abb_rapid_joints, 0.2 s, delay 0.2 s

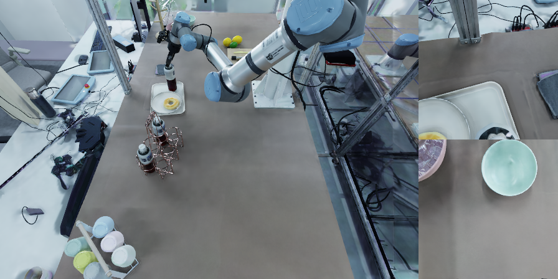R joints 95 -90 92 -97 129 -4, 476 -883 238, -1 -9 -100, -5 -99 9, 87. L joints -41 -156 -65 -102 -97 -57, 678 -38 213, 42 -6 -91, -14 -99 0, 31. Camera 382 1117 1027, 2 -58 -81, -100 -3 0
T_ROB_R: MoveAbsJ [95.3,-89.9,91.6,-96.6,129.4,-4.3], vmax, fine, tool0;
T_ROB_R: g_MoveTo 87.4;
T_ROB_L: MoveAbsJ [-40.5,-156.4,-65.1,-101.7,-96.6,-56.6], vmax, fine, tool0;
T_ROB_L: g_MoveTo 31.0;

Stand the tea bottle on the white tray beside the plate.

T_ROB_L: MoveAbsJ [-40.3,-156.3,-64.8,-102.1,-96.4,-56.7], vmax, fine, tool0;
T_ROB_L: g_MoveTo 0.0;
